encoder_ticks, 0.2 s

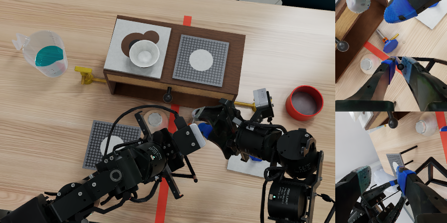R joints 6 13 4 91 76 -23 -76, 292 -54 181, 32 80 -51, -35 -40 -85, 32. L joints -6 -18 46 109 -5 -6 59, 249 -27 143, 49 -42 -77, -80 -57 -19, 7. Camera 66 -31 899, 31 5 -95, 16 -99 0
2112,2192,2089,3078,2912,1782,1189,32,1981,1841,2576,3292,1993,1979,2722,7

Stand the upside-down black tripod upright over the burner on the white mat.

2112,2192,2089,3078,2912,1782,1189,31,1975,1771,2601,3355,2056,1937,2634,0
